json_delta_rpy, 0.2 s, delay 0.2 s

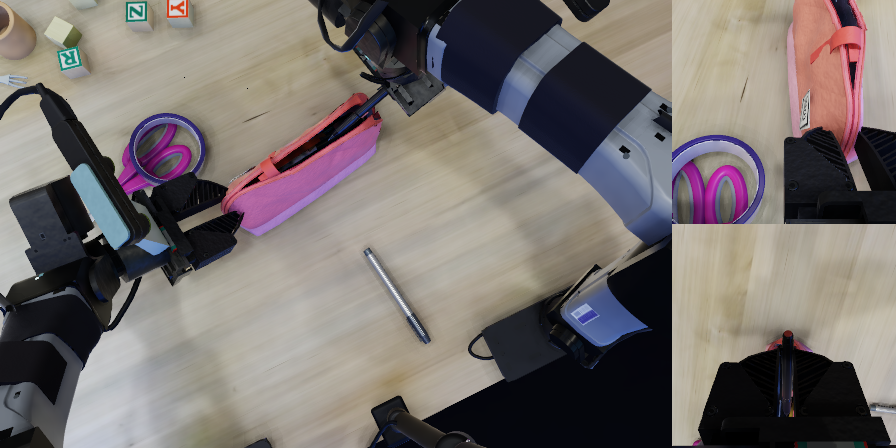R 339 -181 148, 15 -26 -95, -97 -23 -9, 12. L 305 58 64, 11 -88 -47, -99 -13 1, 23. Camera 149 -2 764, 11 -5 -99, -43 -90 0

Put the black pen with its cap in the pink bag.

{"right": {"position": {"x": -3.3, "y": 18.2, "z": -8.4}, "grip": 0.00}, "left": {"grip": 0.00}}
